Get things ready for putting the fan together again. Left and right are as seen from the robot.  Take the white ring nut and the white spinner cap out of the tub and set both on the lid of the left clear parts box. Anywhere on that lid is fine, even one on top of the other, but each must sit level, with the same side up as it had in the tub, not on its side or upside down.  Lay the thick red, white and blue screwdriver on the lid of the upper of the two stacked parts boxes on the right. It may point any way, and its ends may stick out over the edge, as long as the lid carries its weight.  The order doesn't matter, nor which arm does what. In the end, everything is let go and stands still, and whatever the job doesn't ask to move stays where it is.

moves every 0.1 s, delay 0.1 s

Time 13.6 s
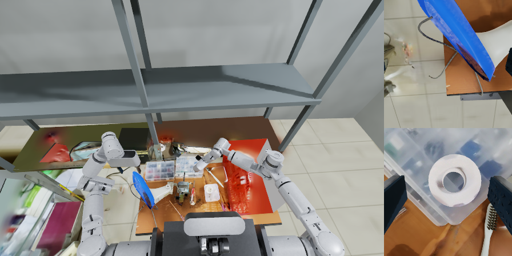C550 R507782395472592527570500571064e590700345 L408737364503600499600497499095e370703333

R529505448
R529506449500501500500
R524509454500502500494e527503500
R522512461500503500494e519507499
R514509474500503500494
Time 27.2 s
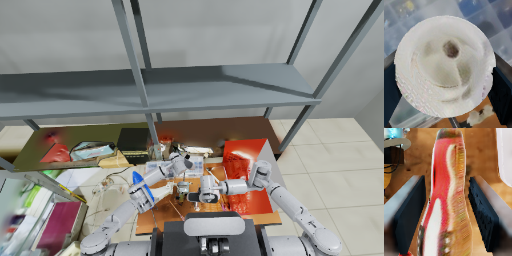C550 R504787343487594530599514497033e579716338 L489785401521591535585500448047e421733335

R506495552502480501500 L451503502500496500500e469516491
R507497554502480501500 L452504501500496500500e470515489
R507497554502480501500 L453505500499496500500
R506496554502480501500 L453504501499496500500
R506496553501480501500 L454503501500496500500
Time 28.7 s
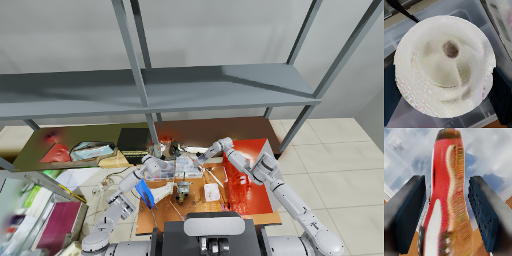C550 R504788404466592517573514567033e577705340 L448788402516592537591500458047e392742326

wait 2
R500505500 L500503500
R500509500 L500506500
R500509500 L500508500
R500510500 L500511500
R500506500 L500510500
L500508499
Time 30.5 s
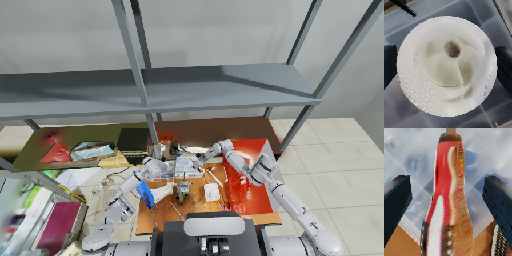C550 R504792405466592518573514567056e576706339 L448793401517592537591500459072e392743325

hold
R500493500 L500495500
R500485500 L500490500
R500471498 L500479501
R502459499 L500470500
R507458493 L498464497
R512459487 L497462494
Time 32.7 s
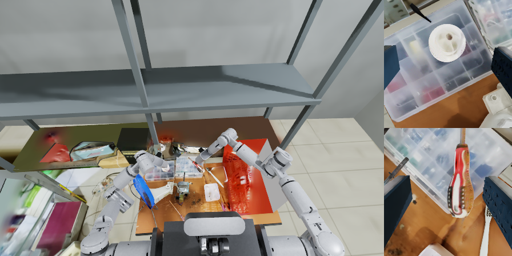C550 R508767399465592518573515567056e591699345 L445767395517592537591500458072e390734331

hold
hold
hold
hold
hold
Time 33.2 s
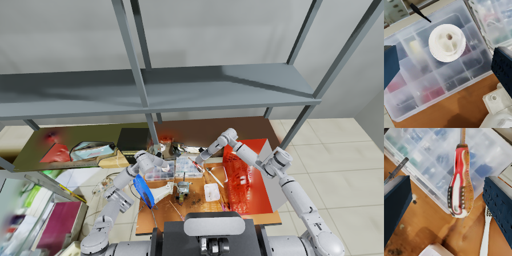C550 R508767399465592518573515567056e591699345 L445767395517592537591500458072e390734331

done
